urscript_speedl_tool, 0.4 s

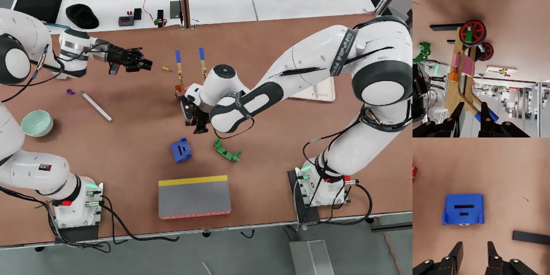R -60 915 470, -32 95 -7, -30 -3 95, 37. L -268 830 744, 93 34 -11, 7 11 99, 25. Camera 1050, -1 91 42, 100 1 0

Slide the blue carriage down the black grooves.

speedl(in_tool([0.010, 0.002, 0.060, 0.01, -0.02, -0.02]), a=5) # right
rq_move(147) # right
speedl(in_tool([-0.002, 0.000, -0.001, 0.00, 0.00, 0.00]), a=5) # left
rq_move(184) # left
